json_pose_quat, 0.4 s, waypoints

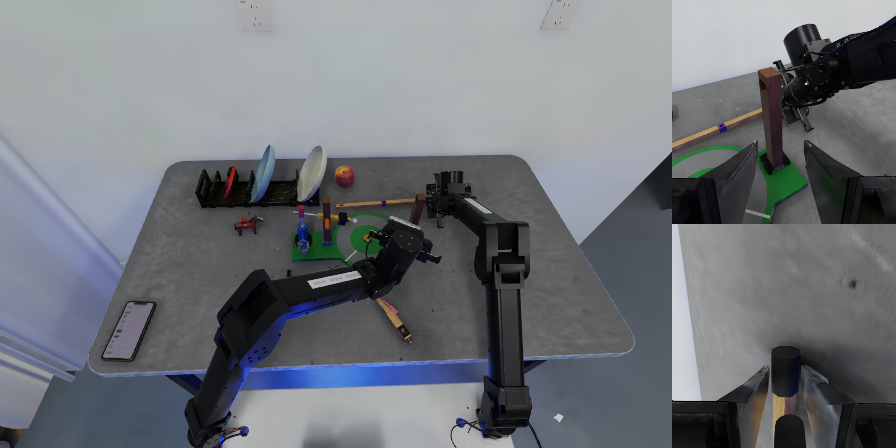R 649 -303 20, 70 4 -71, -71 -6 -71, 25. L 395 -165 181, 83 -46 -32, -49 -87 -1, 37. Camera -106 49 832, 63 -3 -78, -4 -100 1
{"right": {"position": [0.649, -0.303, 0.020], "rotation": [0.273, -0.677, 0.630, -0.266], "gripper": 0.025}, "left": {"position": [0.395, -0.165, 0.181], "rotation": [0.143, 0.784, -0.207, 0.567], "gripper": 0.037}}

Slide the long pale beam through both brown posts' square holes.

{"right": {"position": [0.649, -0.304, 0.022], "rotation": [0.274, -0.677, 0.629, -0.267], "gripper": 0.000}, "left": {"gripper": 0.038}}
